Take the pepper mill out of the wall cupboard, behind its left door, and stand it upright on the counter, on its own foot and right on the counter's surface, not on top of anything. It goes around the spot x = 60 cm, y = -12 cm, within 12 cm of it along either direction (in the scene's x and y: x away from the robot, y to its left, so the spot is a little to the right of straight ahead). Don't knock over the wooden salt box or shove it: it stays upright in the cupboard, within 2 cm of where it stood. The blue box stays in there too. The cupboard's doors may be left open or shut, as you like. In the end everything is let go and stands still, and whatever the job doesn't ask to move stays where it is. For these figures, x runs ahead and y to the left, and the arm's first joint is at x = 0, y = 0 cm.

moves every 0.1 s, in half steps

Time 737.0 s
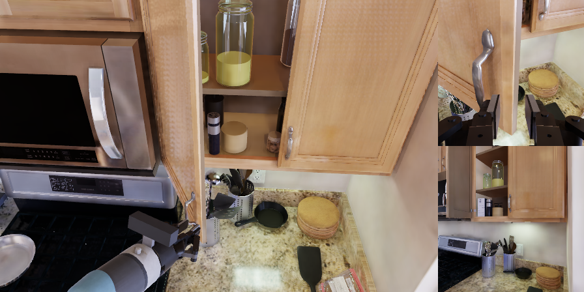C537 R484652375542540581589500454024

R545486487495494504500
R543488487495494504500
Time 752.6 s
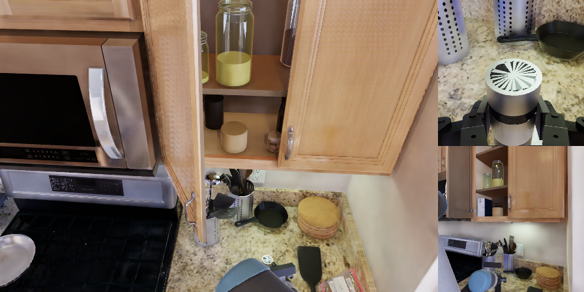C537 R542774431479546586597500524036

R498506499
R498506499
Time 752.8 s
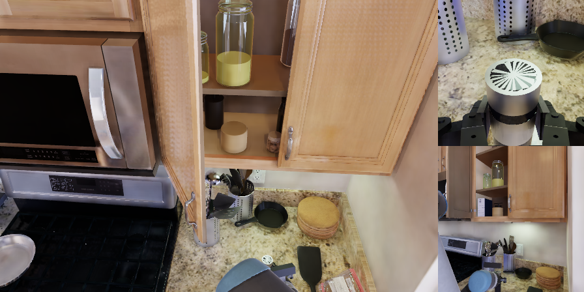C537 R542774431479546586597500524036

hold
hold
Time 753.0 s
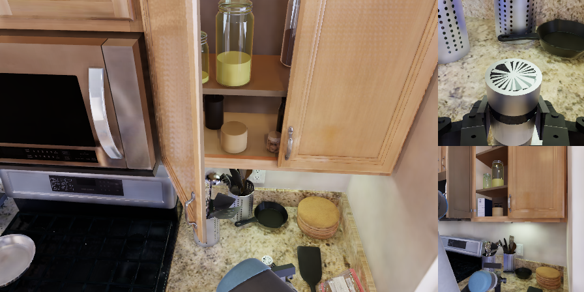C537 R541775431479546586597500524036

hold
hold
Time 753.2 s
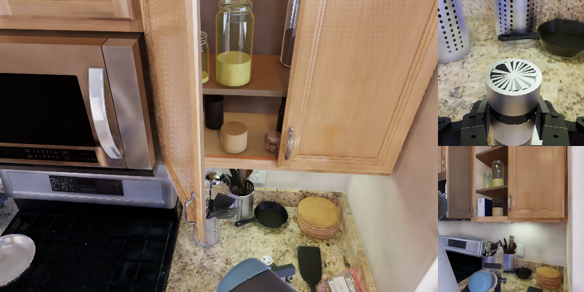C537 R541775431478546586597500524036

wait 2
R502508501
R502518501
R502524501
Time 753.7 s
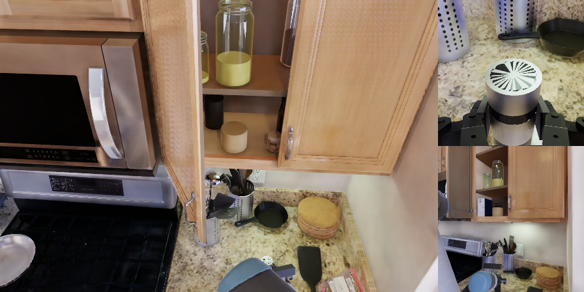C537 R541775431478546586597500524036

R502528501
R502526501
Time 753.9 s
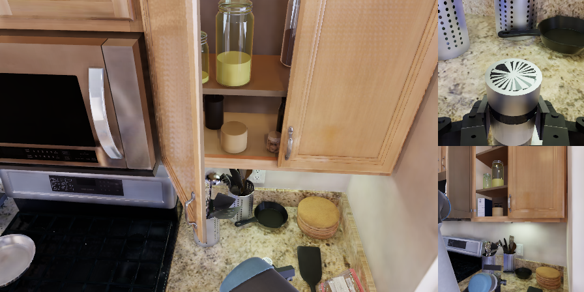C537 R541778431478546586597500524036

R502522501
R502516501
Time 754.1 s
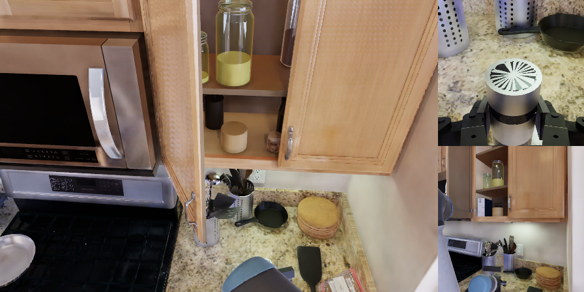C537 R541779431478546586597501524036

R502512501
R502506501501500498524
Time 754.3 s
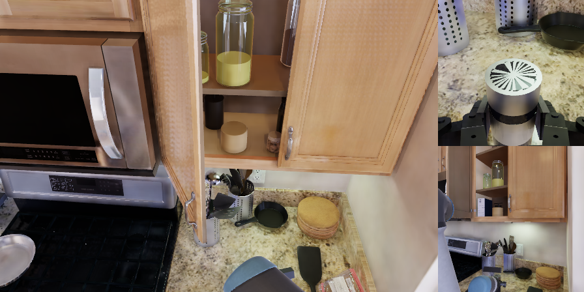C537 R541780431478546586597501524036

R503504502501500498524
R503500502501500498524
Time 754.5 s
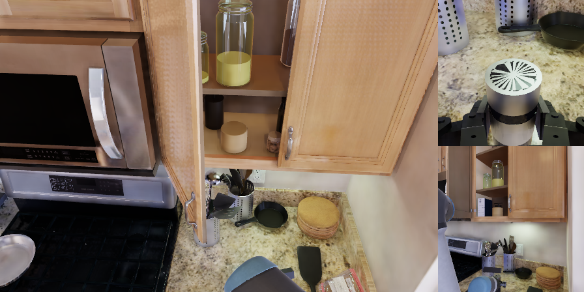C537 R541780431478546586597500524036

R503500502500500500524
R502498501500500500519
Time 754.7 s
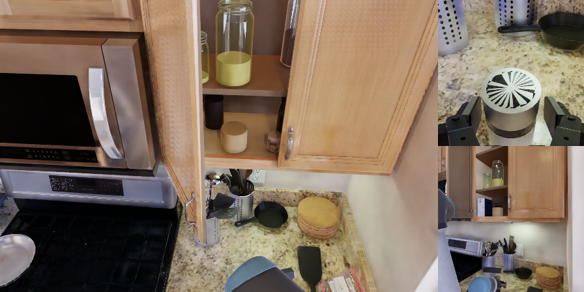C537 R541780431479546586597500524055

R502500501
hold
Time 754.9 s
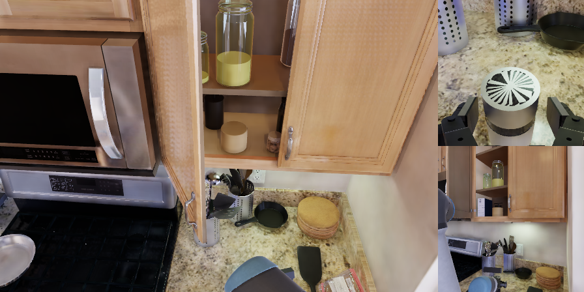C537 R541780431479546586597500524060

hold
hold
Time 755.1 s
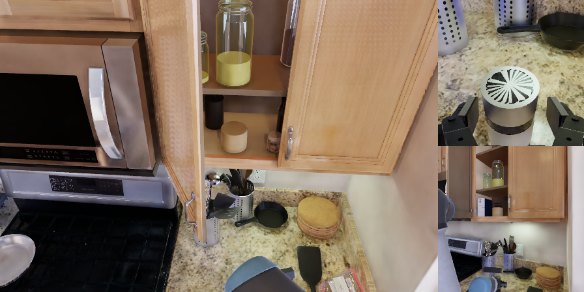C537 R542780431479546586597500524060

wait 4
R501494488500500500507
R504488478500500500507
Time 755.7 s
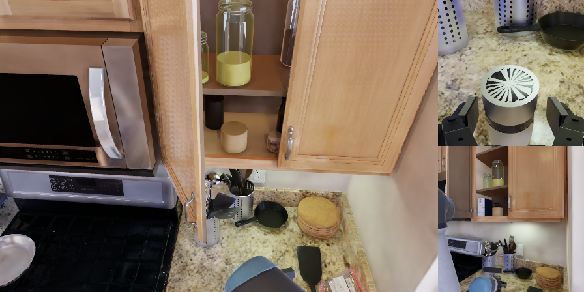C537 R542780431478546586597500524060

R506484469500500500507
R508480463500500500507
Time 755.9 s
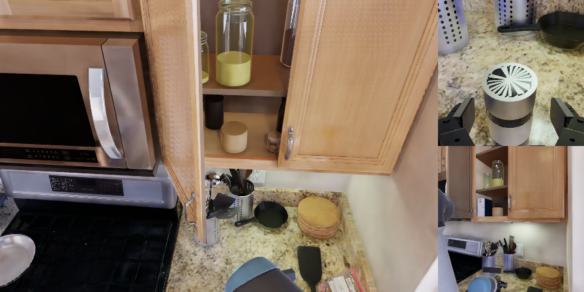C537 R542780429478546586597500524066

R508474463
R508470463
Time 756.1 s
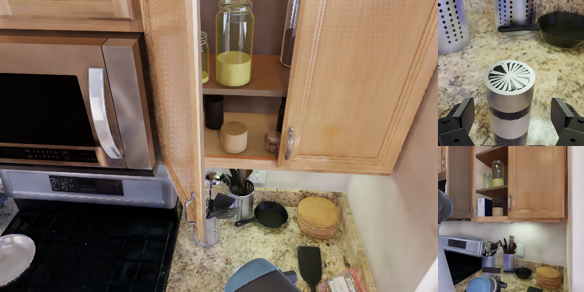C537 R543778427478546586597500524066

R507464465
R507462465
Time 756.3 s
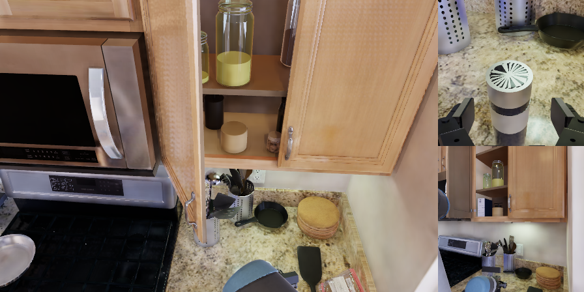C537 R543777425478546586597501524066

R507460465
R506462466
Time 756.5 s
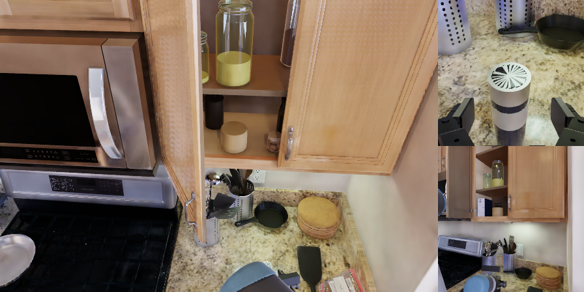C537 R544775423478546586597501524066

R506460469
R504458472
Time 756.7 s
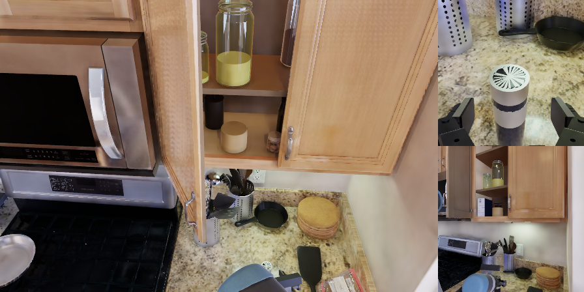C537 R544773421478546586597501524066

R504456475
R504454475
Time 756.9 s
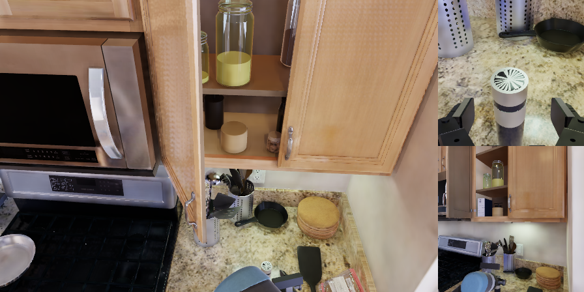C537 R545770420478546586597501524066

R504454478
R502466484
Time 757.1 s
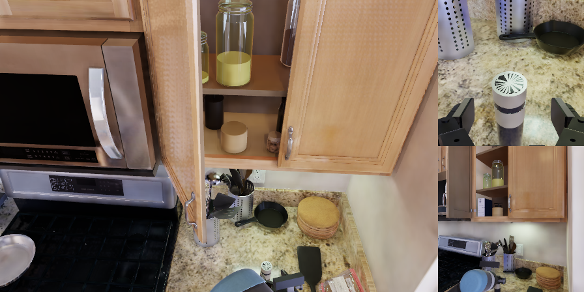C537 R545767418478546586597501524066

R501476488
R499486492
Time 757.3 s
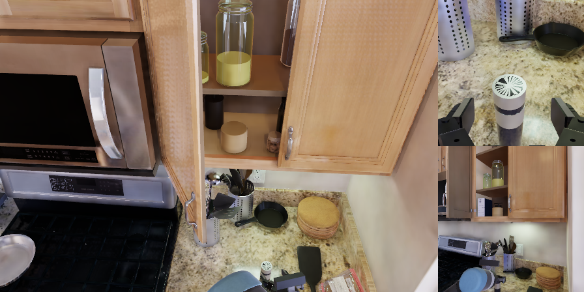C537 R545766418478546586597501524066

R498492496
R497494498
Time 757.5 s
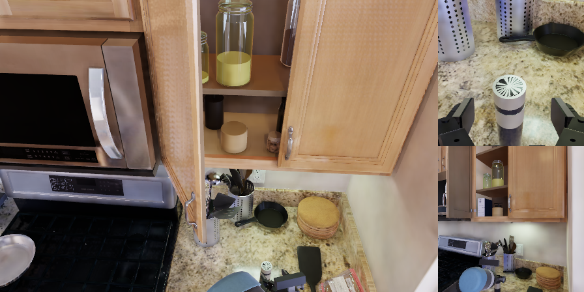C537 R545765417478546586597500524066

R498496499
R498496499
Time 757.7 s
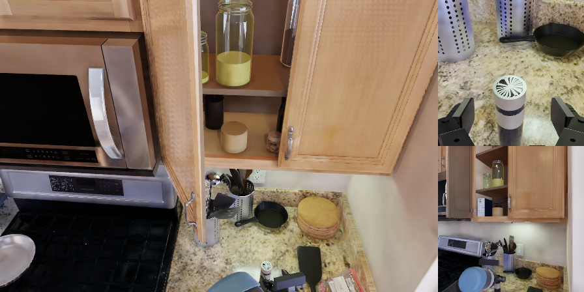C537 R545765417478546586597500524066

hold
hold
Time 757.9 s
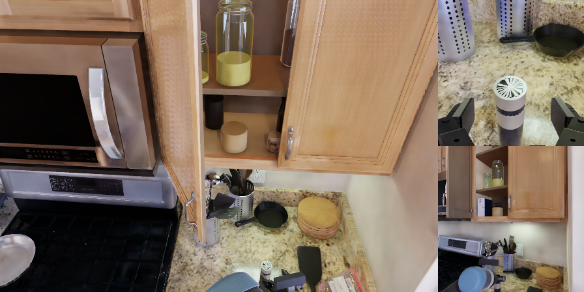C537 R545765417478546586597500524066

hold
hold
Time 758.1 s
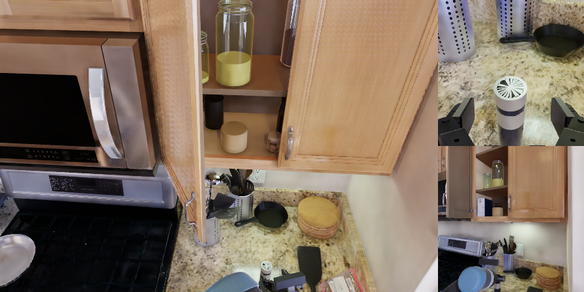C537 R545765417478546586597500524066

hold
hold
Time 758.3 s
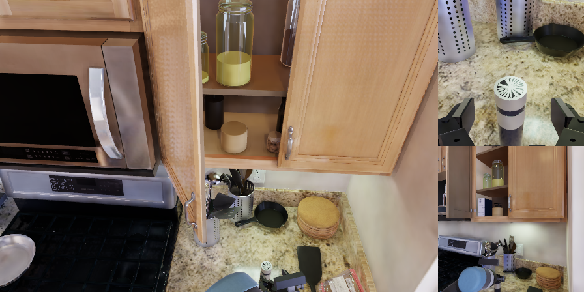C537 R545765417478546586597500524066

hold
hold
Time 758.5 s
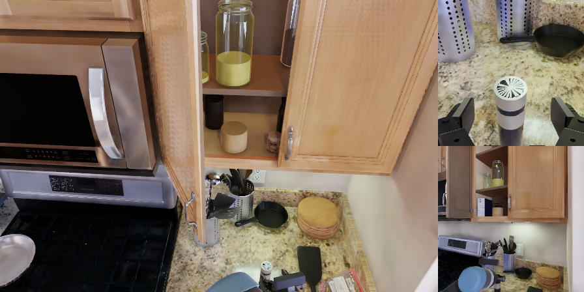C537 R545765417478546586597500524066

hold
hold
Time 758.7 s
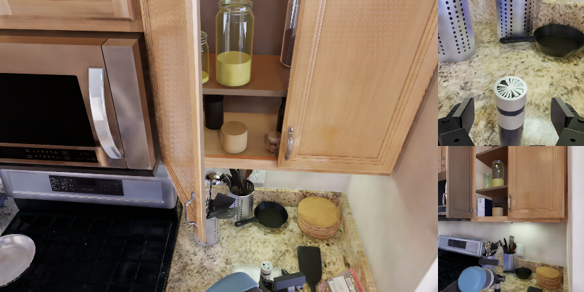C537 R545765417478546586597500524066

hold
hold
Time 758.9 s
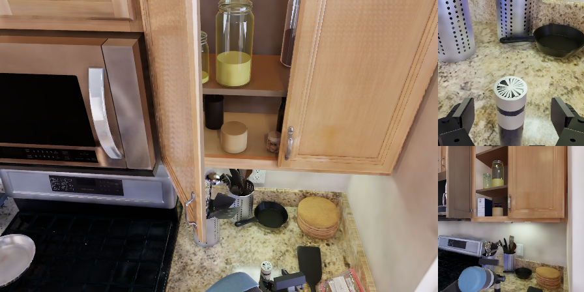C537 R545765417478546586597500524066

hold
hold
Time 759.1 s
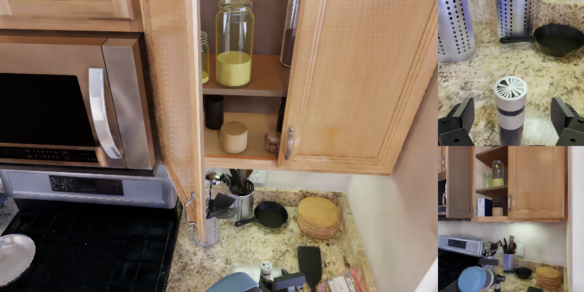C537 R545765417478546586597500524066

done
